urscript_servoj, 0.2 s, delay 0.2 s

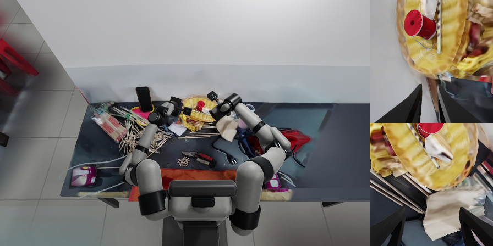R joints -44 36 -40 -100 56 73 6, 520 -131 166, 35 16 -92, 59 -80 8, 62. L joints -14 26 -17 -106 -47 -3 -63, 580 69 147, 48 -45 -75, -73 27 -63, 17. Camera -145 35 1221, 50 1 -87, -1 -100 -2
servoj([-0.7607, 0.6283, -0.6911, -1.7443, 0.9858, 1.2767, 0.1038]) # right
rq_move(80) # right
servoj([-0.2432, 0.4477, -0.2908, -1.8539, -0.8283, -0.0610, -1.1010]) # left
rq_move(206) # left

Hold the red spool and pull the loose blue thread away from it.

servoj([-0.6823, 0.3901, -0.5695, -1.5226, 1.0270, 1.2227, 0.3042]) # right
rq_move(78) # right
servoj([-0.3023, 0.4919, -0.2835, -1.7785, -0.7956, -0.3107, -1.0658]) # left
rq_move(193) # left
